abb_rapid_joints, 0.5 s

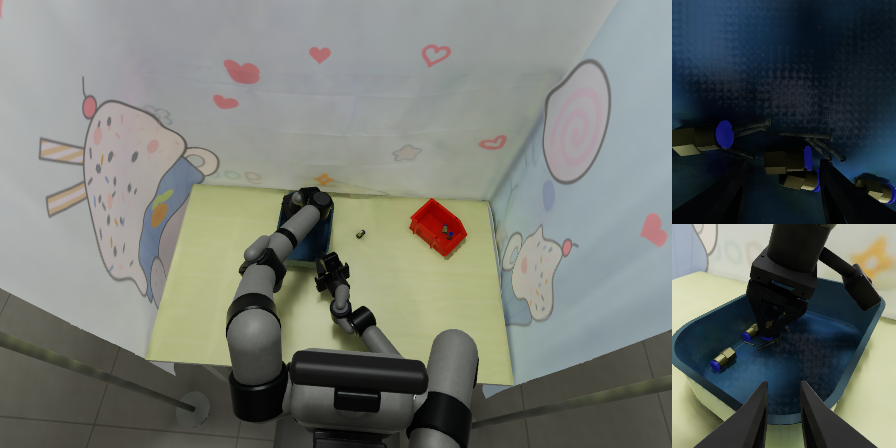R joints 21 18 -41 -116 -7 11 7, 412 104 76, 82 54 -18, 55 -84 0, 20. L joints -43 6 -45 -50 -54 54 -83, 539 209 27, -10 30 -95, -91 -41 -3, 44. Camera -100 34 1182, 49 2 -87, 8 -100 2
T_ROB_R: MoveAbsJ [21.0,17.8,-41.1,-116.3,-7.2,10.5,6.8], vmax, fine, tool0;
T_ROB_R: g_MoveTo 20.2;
T_ROB_L: MoveAbsJ [-43.2,6.3,-45.0,-50.2,-53.9,53.5,-82.7], vmax, fine, tool0;
T_ROB_L: g_MoveTo 44.5;

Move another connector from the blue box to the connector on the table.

T_ROB_R: MoveAbsJ [21.1,18.1,-41.4,-116.3,-7.0,12.1,6.8], vmax, fine, tool0;
T_ROB_R: g_MoveTo 20.5;
T_ROB_L: MoveAbsJ [-43.5,5.9,-45.6,-48.4,-51.9,53.0,-81.0], vmax, fine, tool0;
T_ROB_L: g_MoveTo 44.8;
